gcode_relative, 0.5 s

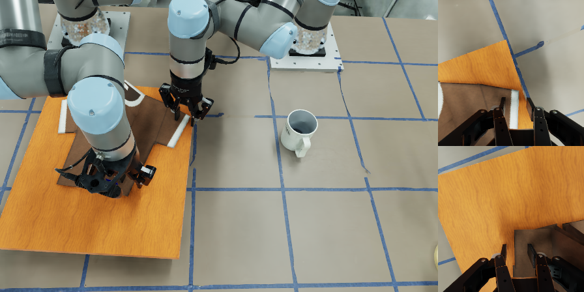R 568 -148 95, 0 0 -100, -31 -95 0, 43. L 389 -28 92, 11 -4 -99, 38 93 0, 43. Camera 869 5 799, -49 7 -87, 2 100 7

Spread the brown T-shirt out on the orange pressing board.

T1 G91 G1 X1.3 Y0.0 Z0.9 A0.1 B-0.2 C0.0 S43.0
T2 G91 G1 X2.1 Y-0.7 Z1.2 A-0.2 B-0.2 C0.0 S42.7
